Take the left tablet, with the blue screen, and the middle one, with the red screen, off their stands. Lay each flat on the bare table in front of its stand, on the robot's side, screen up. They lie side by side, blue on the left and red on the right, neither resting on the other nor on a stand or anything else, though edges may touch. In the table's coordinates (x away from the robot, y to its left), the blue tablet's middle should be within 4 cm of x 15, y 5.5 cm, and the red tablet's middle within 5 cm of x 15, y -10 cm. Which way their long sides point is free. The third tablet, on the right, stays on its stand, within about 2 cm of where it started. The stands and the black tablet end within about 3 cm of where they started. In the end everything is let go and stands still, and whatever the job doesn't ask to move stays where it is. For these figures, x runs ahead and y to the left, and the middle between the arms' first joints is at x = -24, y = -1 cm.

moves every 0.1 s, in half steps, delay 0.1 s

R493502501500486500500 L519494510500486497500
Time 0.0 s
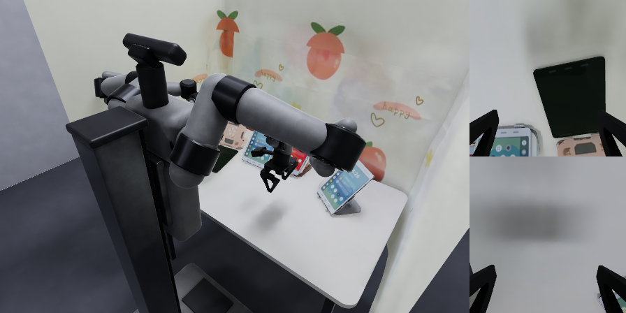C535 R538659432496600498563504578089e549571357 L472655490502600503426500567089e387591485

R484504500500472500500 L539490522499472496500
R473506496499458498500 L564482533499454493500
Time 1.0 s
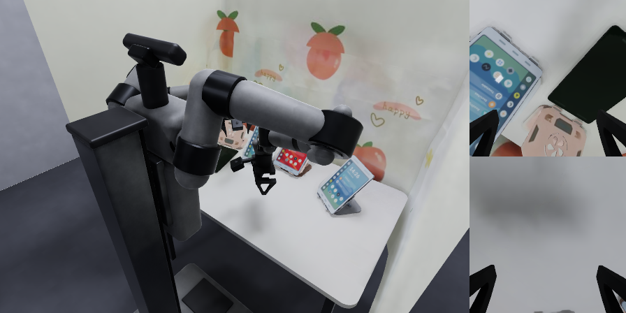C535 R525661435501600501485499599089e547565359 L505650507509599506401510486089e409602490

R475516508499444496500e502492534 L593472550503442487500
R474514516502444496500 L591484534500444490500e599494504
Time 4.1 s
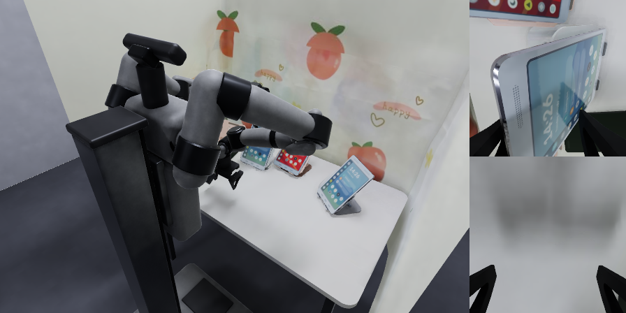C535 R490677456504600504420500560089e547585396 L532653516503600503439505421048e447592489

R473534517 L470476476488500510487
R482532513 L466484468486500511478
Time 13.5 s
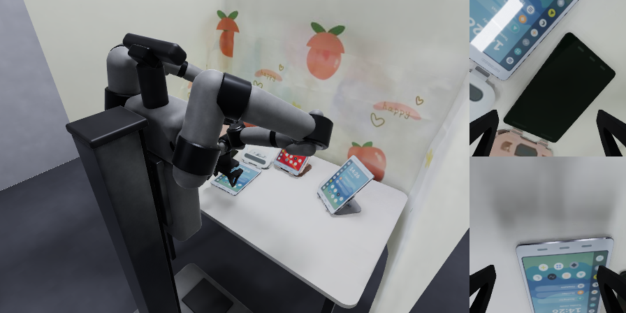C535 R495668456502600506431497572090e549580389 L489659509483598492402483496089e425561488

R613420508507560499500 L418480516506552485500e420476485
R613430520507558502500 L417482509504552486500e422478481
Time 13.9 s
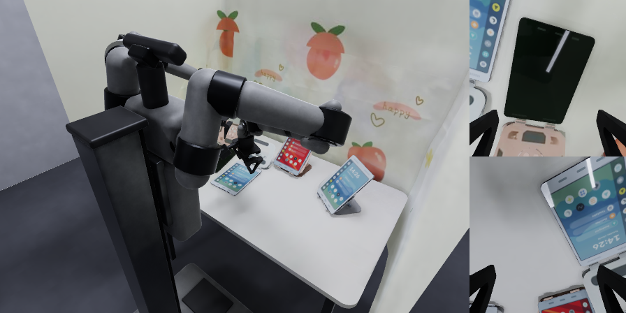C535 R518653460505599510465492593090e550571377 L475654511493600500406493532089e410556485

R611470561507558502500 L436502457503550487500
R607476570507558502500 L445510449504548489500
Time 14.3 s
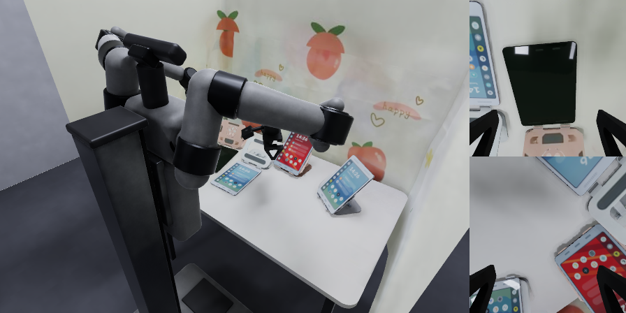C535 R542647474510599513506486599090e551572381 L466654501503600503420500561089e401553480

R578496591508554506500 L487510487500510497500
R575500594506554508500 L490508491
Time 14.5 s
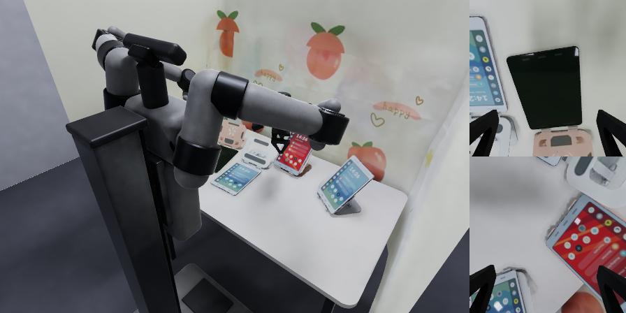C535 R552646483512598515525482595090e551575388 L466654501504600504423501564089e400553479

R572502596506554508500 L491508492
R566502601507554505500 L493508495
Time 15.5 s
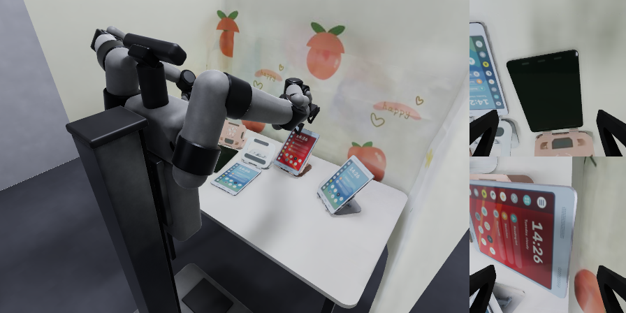C535 R576646511515598515567479571090e537583420 L465655500504600504423501564089e399553479

R496502501
R496500501
R497500503
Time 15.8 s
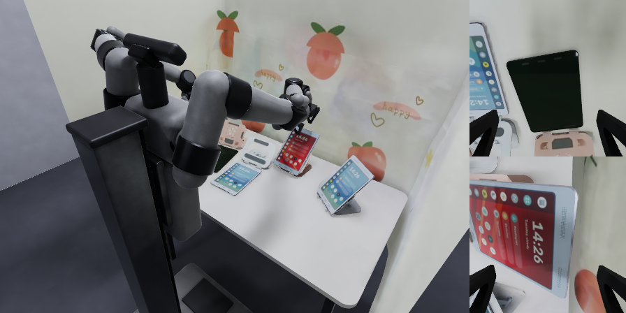C535 R576646511515598515567479571090e537583421 L465655500504600504423501564089e399553479

hold
R497500503
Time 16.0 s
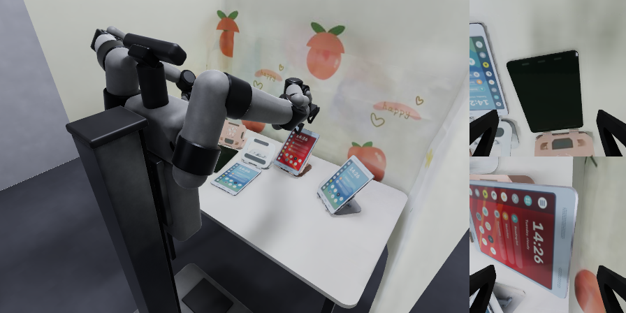C535 R576645512515598515567479571090e537583421 L465655500504600504423501564089e399553479

hold
hold
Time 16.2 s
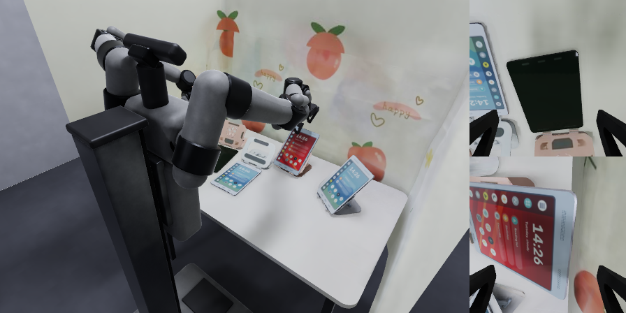C535 R575645512515598515567479571090e537583421 L465655500504600504423501564089e399553479

hold
R503522500498502501500 L508502491
R504544502 L515502480
R502568506497502503500 L532506458
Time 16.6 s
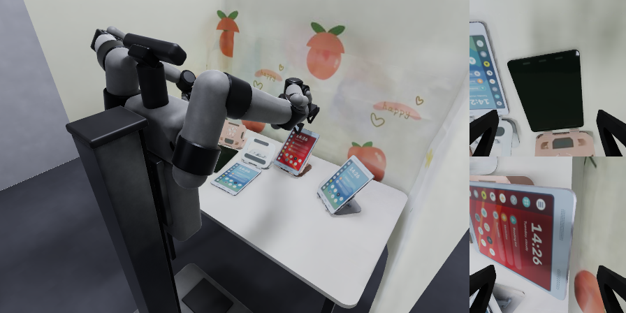C535 R577648512514598514568480571090e536584423 L466655499504600504423501564089e400553479

R500580510 L550508441
R498566510497500503500 L562508428
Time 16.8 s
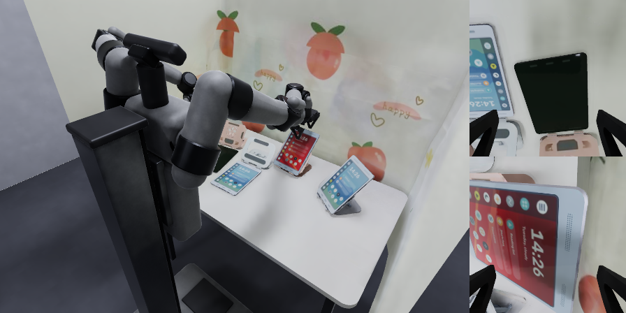C535 R578656512514598513569481570090e533586426 L470656494504600504423501563089e401553480

R492550509 L561510426
R484526503 L561512426
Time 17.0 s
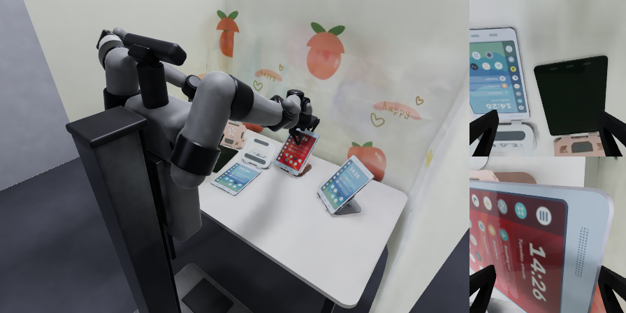C535 R578661512513599511569484570090e530588429 L476657487505600504423501563089e405554482

R477506498 L561514426
R480480485498502504487 L560516425e543536527
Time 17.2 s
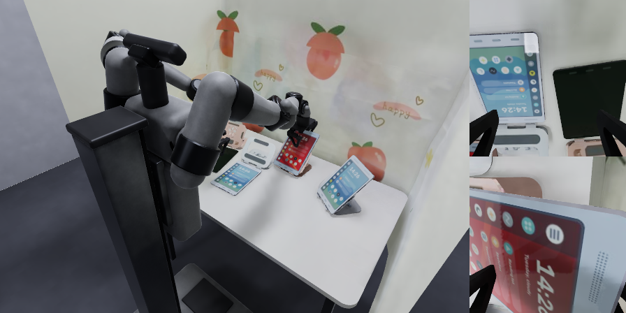C535 R573664513511599511567485572090e530588428 L482658480505600504423501563089e409556484

R498452476495504504487 L558516423498500501500e546542527
R494448471491504508480 L562518425
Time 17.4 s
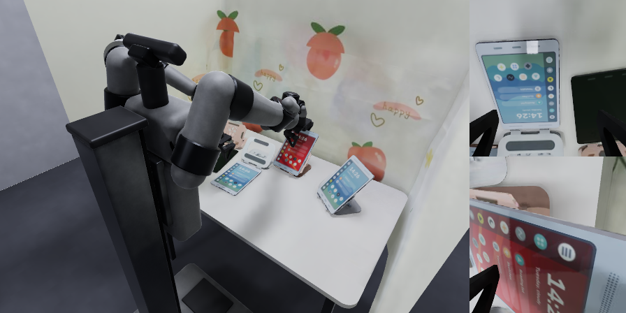C535 R572660511509599510569487571076e532586426 L487660473504600504422500563089e413560486

R484454472491502508488 L564518426
R479460468491502510480 L565520425
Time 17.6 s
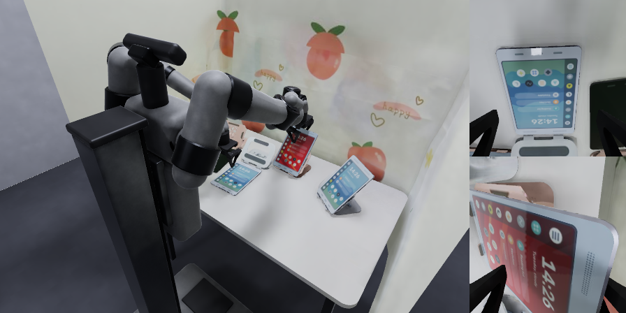C535 R570655508506600506569491572063e535584423 L493663467503600504422500563089e419564488

R475464466491500510487 L564522424
R475468464488502510478 L561526426
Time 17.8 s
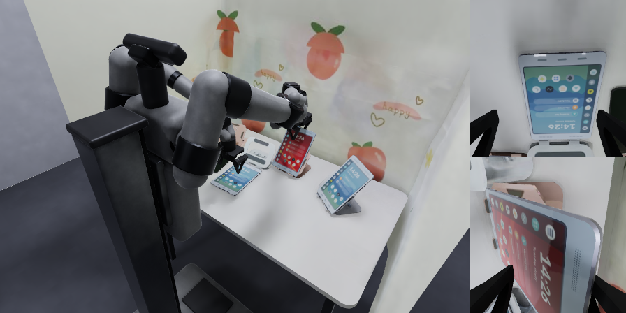C535 R567651505502600503569496572049e536582421 L499665459504600504423501563089e426568490

R471472462488502510486 L560530432e569566505
R470478460489502512478 L560536435e568572498
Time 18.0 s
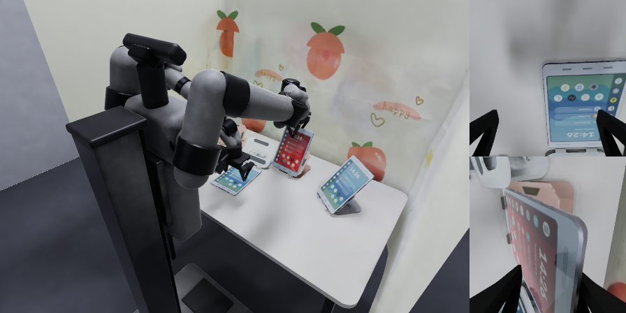C535 R564648502499600499569501572034e538579419 L504668452503600504422500563089e433574490

R470484460489502512487 L560542435499500498500
R479490468491502508487e503470487 L551550442
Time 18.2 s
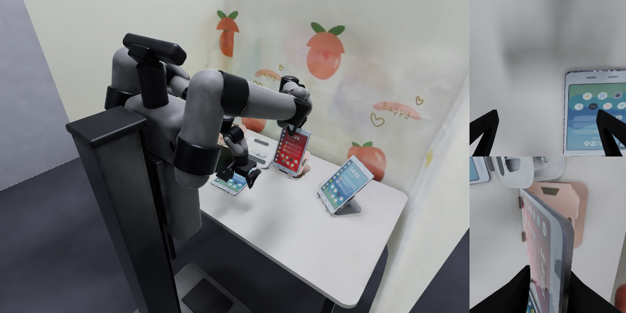C535 R561646499495600496569507572020e539577417 L510672446504600503422501563089e439581489

R484494477494502505495e498472494 L544552450
R498494491497502500481 L529556463
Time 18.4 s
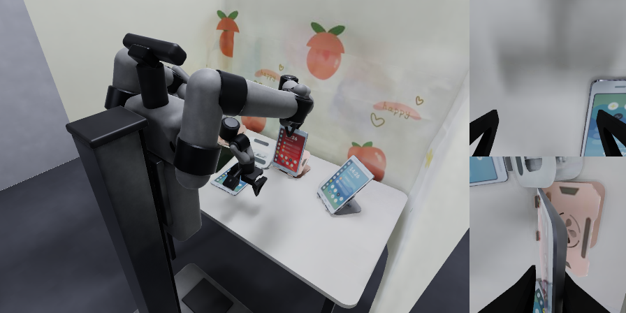C535 R558646496492599492569511572015e539575416 L515677441505600503422502563089e445587488

R506496498500502497485 L521554472
R505488496500502497493 L513544484
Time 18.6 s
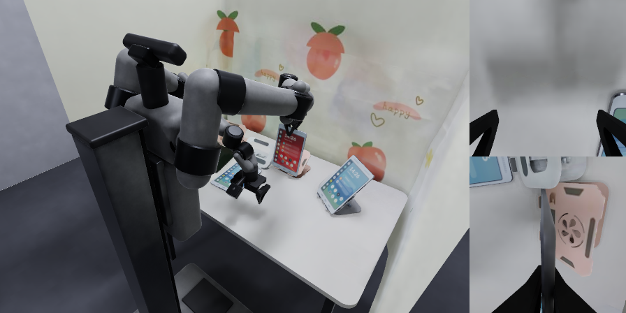C535 R558646496492599492569511572007e539574416 L516683439504600503422501563089e448591486

R505474496502502499493 L509536492500498500500
R494466487498500501493 L507524496
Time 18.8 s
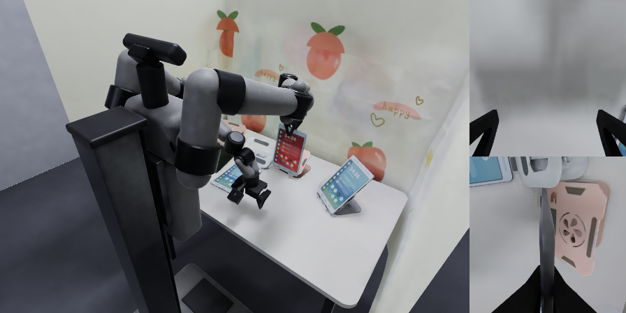C535 R558645495492599492569511572007e539573416 L516686438503600503422500563089e450594485

R484462477497500503493e500456484 L506516498
R461484447489496509493e507456471 L504508499
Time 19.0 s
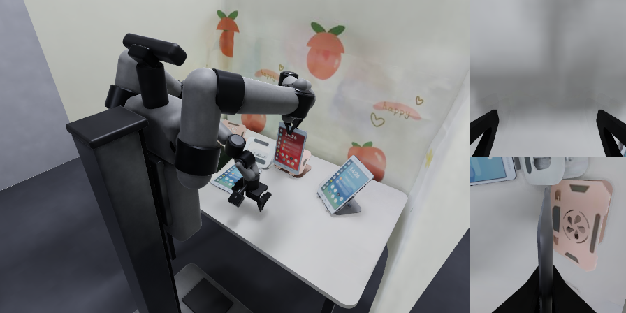C535 R555642493490599490568514572007e540570414 L517688438503600503422500562089e450595485

R454502426485492513493 L506504501
R459518410483492514493 L504500502
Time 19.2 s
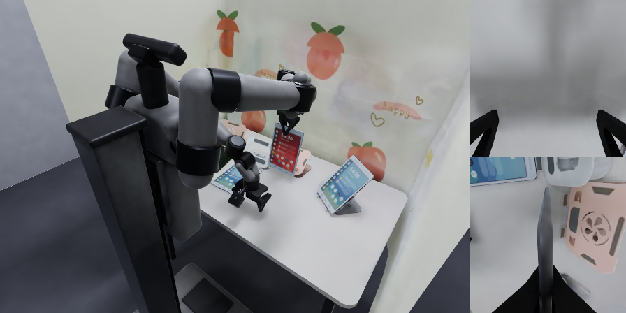C535 R550642487486598485564521574007e541568410 L517688438503600503422500562089e450596484

R464526403482494515493 L504500502
R461524405482496515494 L504500502
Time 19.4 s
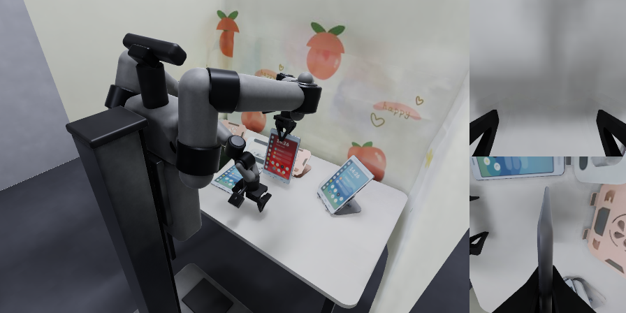C535 R546645477482596478561529574007e543567406 L517688438503600503422500562089e450596484

R456520409482496515493e507478465 L504500502
R461512434485496513493e499476480
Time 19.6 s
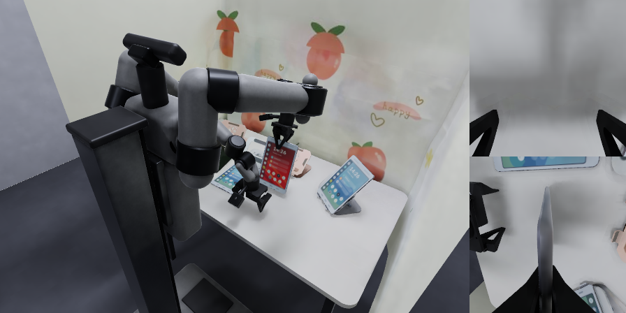C535 R540648467476592470557538572007e544566402 L517688438503600503422500562089e450596484

R477502462492496506493
R492492491
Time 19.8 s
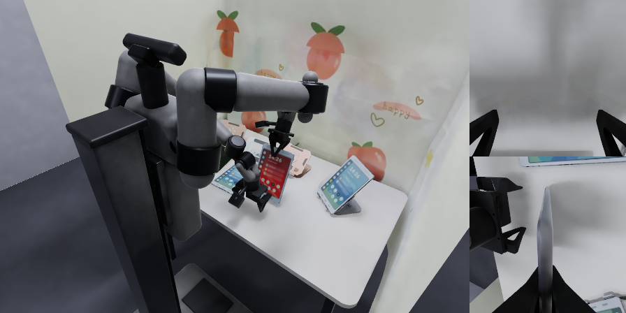C535 R538649463474590466555543572007e544564401 L517688438503600503422501562089e450596484

R496494495
hold
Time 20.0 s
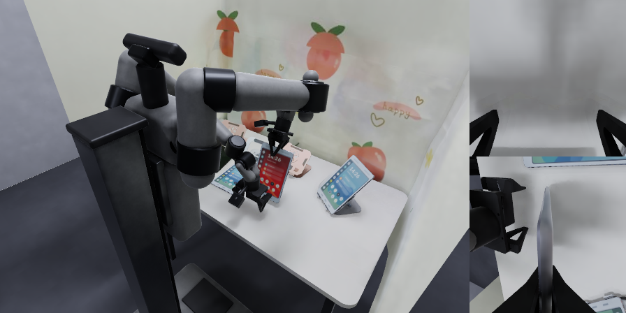C535 R538649463474590466555543572007e544564400 L517688438503600503422501562089e450596484

hold
hold
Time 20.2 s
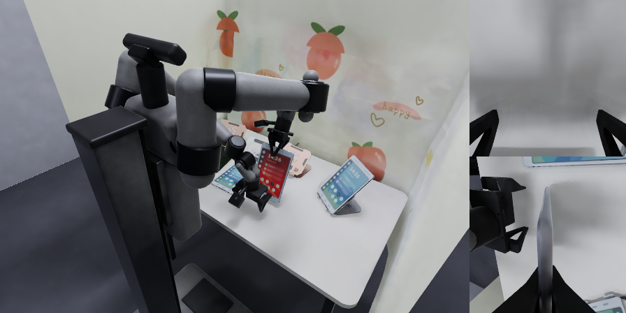C535 R537649463474590466555543572007e544564400 L517688438503600503422501562089e450596484

hold
L502504499
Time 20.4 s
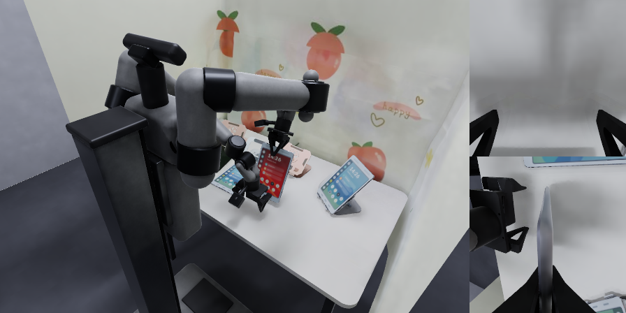C535 R538648463474591467555542572007e544563400 L517688438503600503422501562089e451596484

L502508499
L499508498
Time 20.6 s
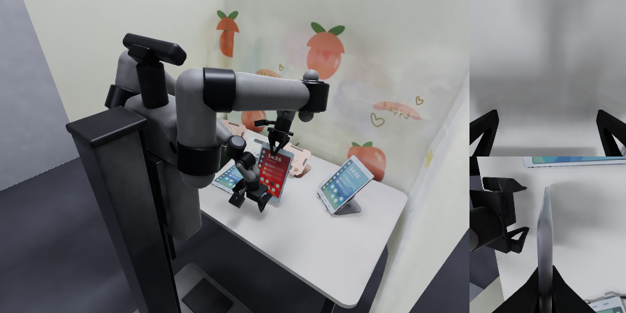C535 R537648463474591467555542572007e544563400 L518689438504600504422501562089e451596484

L497510497
L496512498
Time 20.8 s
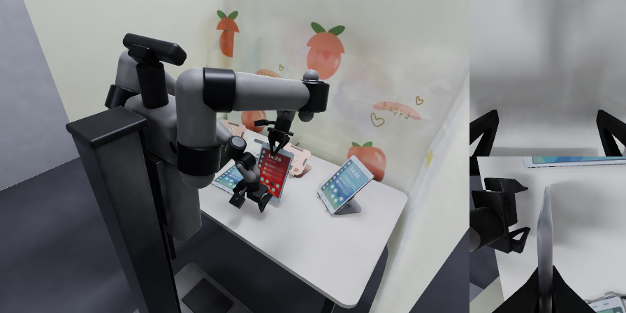C535 R538648463474591467555542572007e544563400 L518689438504600504421501562089e451596484

L495512497
L500500500
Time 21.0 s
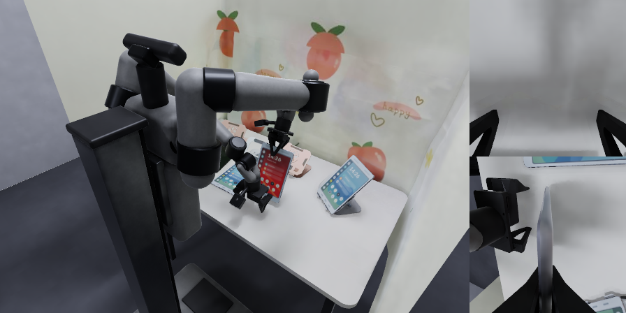C535 R538648463474591467555542572007e544563400 L518690438504600504421501562089e451596484

hold
L498498501
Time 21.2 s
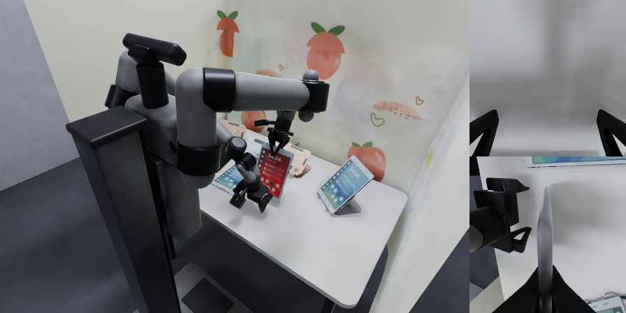C535 R538648463474591467555542572007e544563400 L518690438504600504422501562089e451596484

L497498500
hold
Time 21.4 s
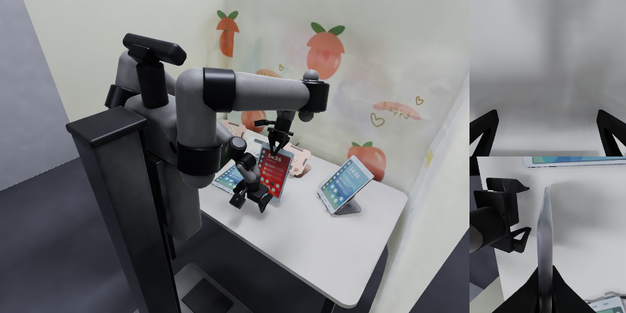C535 R537648462474590467555543572007e544563400 L518690438504600504422501562089e451596484

R489504496497500503493 L496500498
R480508491495500504493 L496500498
R474520485494502508493 L496500498
R472530482491502510493
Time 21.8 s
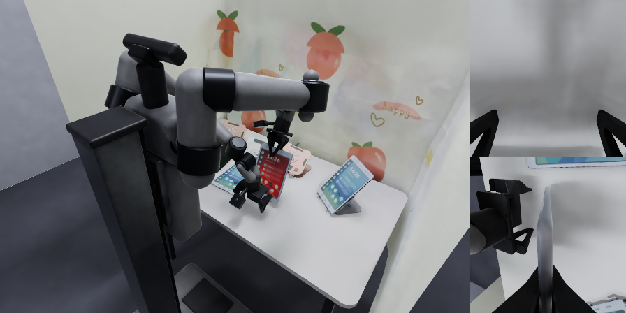C535 R535649461472589465554545572007e544564400 L518690438504600504422501562089e451596484

R482530484491502508493e495506512
R487524487494502505494e492498515
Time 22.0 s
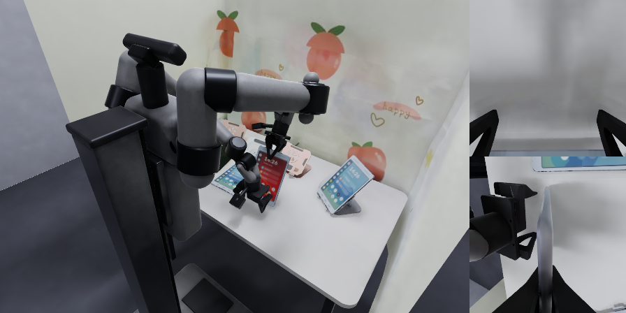C535 R533653459468587462553550569007e544565401 L518690438504600504422501562089e451596484

R502514509498500501514
R512512521500500497509
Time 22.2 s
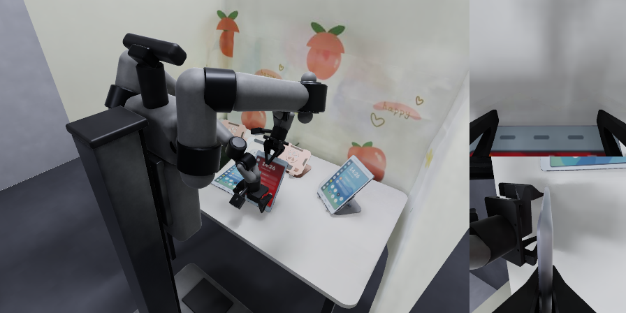C535 R533654458467586461553551568008e543565402 L518690438504600504422501562089e451596484

R515520524499500498521
R515526524499498498513
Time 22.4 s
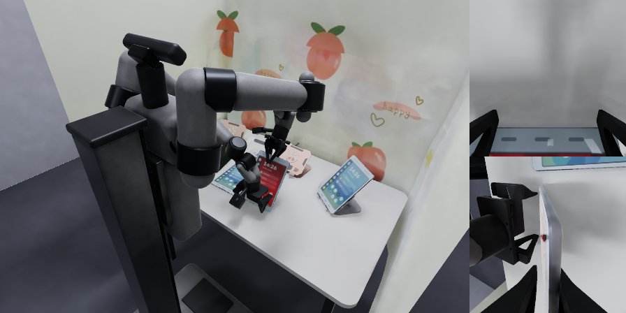C535 R535655461469587462554549568021e543566404 L518690438504600504422501562089e451596484

R515532524497498500521
R511534522498498501514e484520534
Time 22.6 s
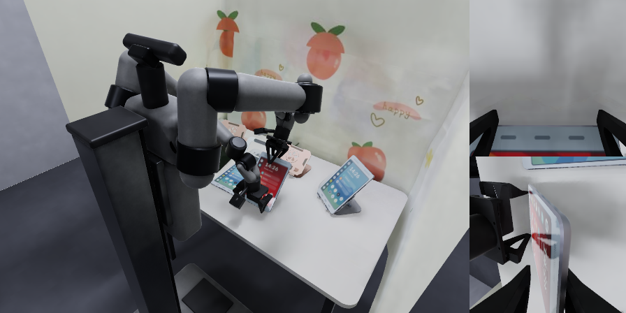C535 R537658463470587461554549569034e542568407 L518690438504600503422501562089e451596484

R508538522498498501521e484520534
R508540519498500501514
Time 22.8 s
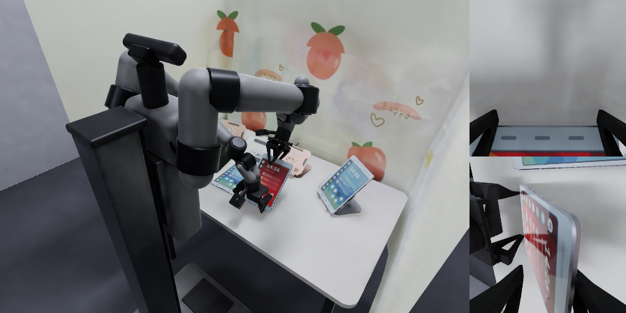C535 R539661465469587461553550569047e541570410 L518690438503600503422501562089e451596484

R505542519498500501521
R507548515498500501515
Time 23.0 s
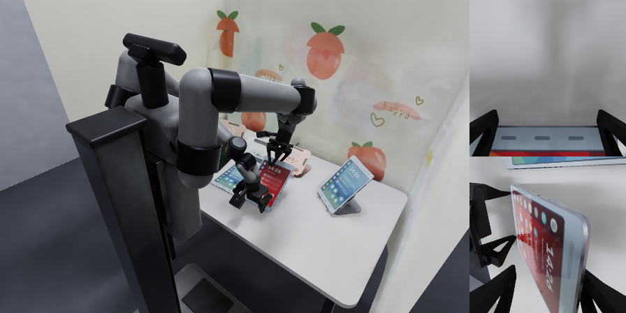C535 R540665467469587461554549568060e540573412 L518690438503600503422501562089e451596484

R503548513498498501521
R500546510498498501514
